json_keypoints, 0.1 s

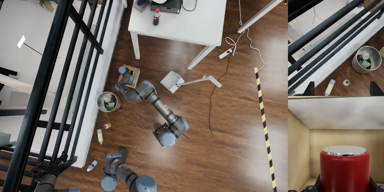R 794 -341 153, 7 -9 -99, -64 76 -11, 66. L 374 338 976, 49 0 -87, 0 -100 0, 88. Camera 302 -260 1837, 8 -6 -99, -58 -82 0
{"right": {"points": [785.8, -330.2, 272.4, 821.3, -374.4, 158.1, 766.3, -308.5, 148.2]}, "left": {"points": [315.0, 338.8, 1080.4, 374.0, 284.7, 976.1, 373.7, 392.2, 975.6]}}

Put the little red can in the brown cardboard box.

{"right": {"points": [786.4, -330.4, 252.1, 809.6, -359.0, 135.6, 780.3, -323.9, 130.3]}}
